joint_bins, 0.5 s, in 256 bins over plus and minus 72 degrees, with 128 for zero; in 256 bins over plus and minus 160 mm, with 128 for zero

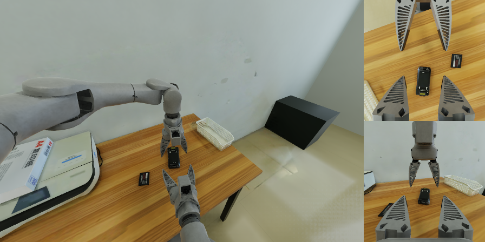R joints -91 1 -34 -120 -18 -11 -18, 431 43 112, 94 19 -29, 19 -98 0, 119. L joints -35 27 99 -76 8 -28 -76, 529 63 115, 0 0 -100, -19 98 0, 119. Base. Camera 54 27 666, 81 -1 -58, -1 -100 0

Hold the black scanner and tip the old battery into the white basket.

128 128 128 128 128 128 128 251 128 128 128 128 128 128 128 253 141 143 125
